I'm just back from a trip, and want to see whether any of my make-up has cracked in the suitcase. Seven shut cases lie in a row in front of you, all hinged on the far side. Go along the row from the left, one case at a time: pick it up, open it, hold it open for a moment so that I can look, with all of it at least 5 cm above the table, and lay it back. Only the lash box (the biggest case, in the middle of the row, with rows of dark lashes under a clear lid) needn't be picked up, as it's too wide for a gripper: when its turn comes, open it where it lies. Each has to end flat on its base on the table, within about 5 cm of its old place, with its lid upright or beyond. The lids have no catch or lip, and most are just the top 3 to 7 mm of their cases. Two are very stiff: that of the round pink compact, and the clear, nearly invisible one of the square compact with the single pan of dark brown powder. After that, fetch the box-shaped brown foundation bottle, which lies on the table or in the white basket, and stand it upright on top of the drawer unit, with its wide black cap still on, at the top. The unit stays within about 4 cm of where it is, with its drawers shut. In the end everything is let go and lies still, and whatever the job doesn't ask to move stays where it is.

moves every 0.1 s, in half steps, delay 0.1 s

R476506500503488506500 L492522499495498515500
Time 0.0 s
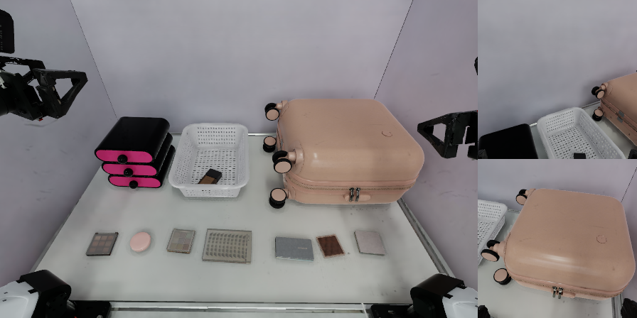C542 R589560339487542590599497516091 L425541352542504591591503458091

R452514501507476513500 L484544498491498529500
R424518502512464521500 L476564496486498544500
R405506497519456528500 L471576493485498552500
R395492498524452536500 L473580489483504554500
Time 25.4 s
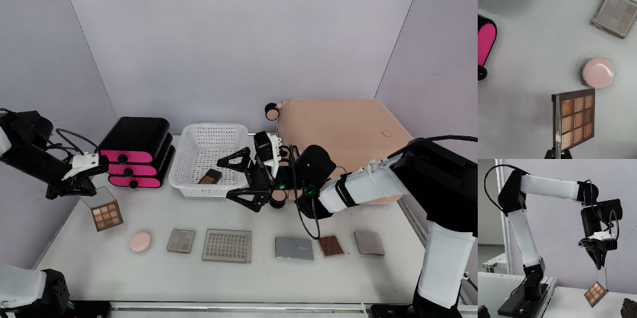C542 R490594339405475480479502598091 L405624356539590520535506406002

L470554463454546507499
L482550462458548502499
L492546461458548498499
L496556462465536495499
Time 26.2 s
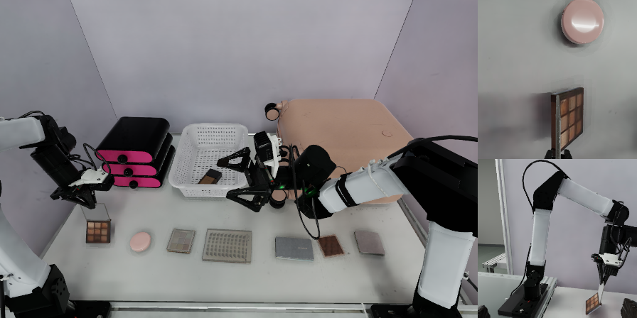C542 R490594339405475480479502598091 L396642359532593485501483401002

L507554467483502496499
L507546469485502493499
L509542465483500494499
L510536459483500494499
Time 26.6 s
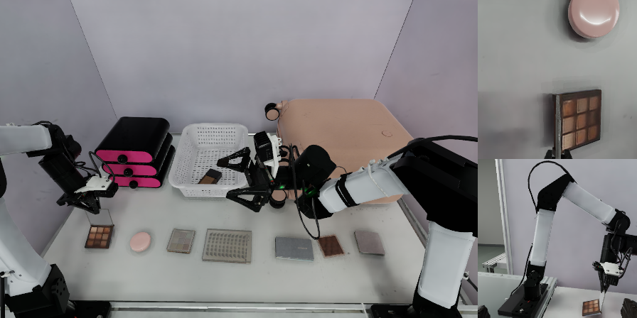C542 R490594339405475480479502598091 L396650360531594484499484401002

L510532455481500494499
L510524455481500494499
L509520453479500494499
L511516453479500494527
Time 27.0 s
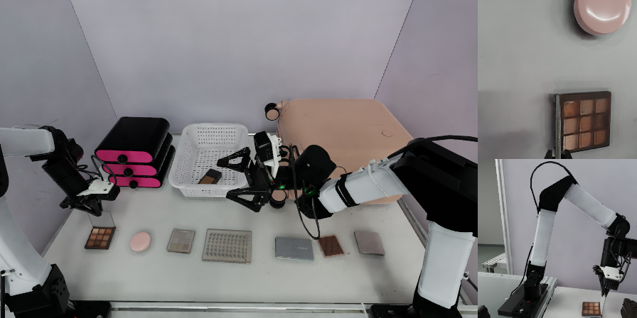C542 R490594339405475480479502598091 L396653361531594485499485401002

L511514451479498494527
L511512451479498494521
L511512449479498494500
L513510448479498494500
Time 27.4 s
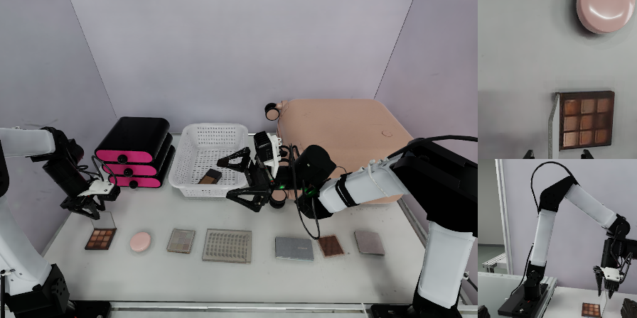C542 R490594339405475480479502598091 L396654361531594485498485401028

L513510448479498492500
L512504455481498494529
L509494469485498495529
L508482479489500495518
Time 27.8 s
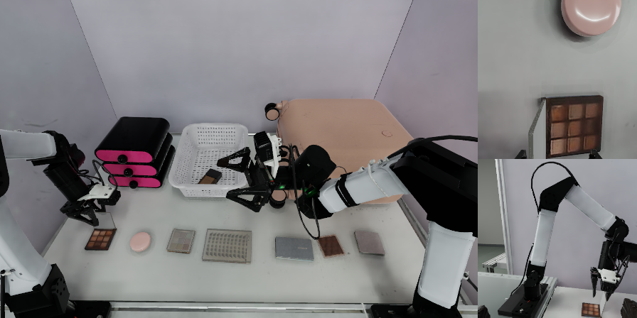C542 R490594339405475480479502598091 L397655357532593481498480402047

L507472487492500497500
L507454491494500497500
L508438499
R498504500485496495473 L528428499506502497500
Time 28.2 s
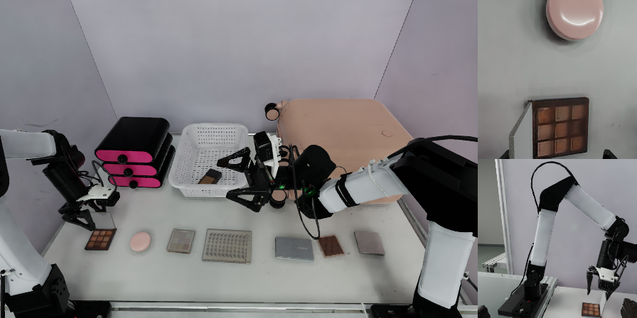C542 R490594340405475480479502598091 L397654355533591476498476403056

R498508500471492493473 L550424493514506499500
R498510500459490490460 L576442480518514498509
R498512502455488488472 L592462471522518496509
R498512502459490490481 L585486465516514494506
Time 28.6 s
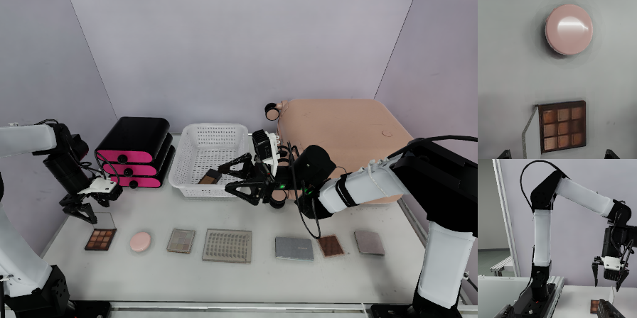C542 R490595340405476481477514596049 L403646355530593480491482402061

R498512502459490490486 L578510474515512492508
R498514500459490490489 L571518491519510492508
R498516500461490492492 L564520498521508490505
R498516502463490492500 L559516502521506490508
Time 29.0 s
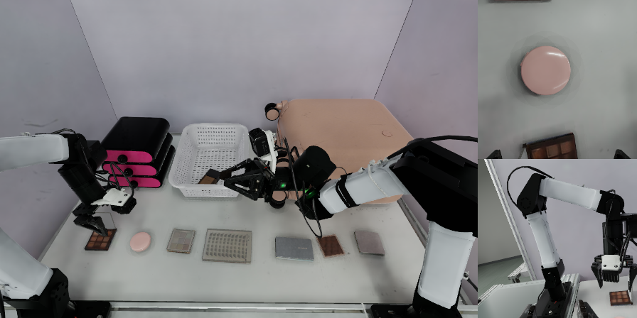C542 R491595340405476481474532591027 L414648348528594480480486403072

R496516502465490493500 L549510509521504488508
R496516502469492493500 L545508510519502488505
R496516502473492495500 L539504510517502488500
R496518502480494496500 L533500509513500489500
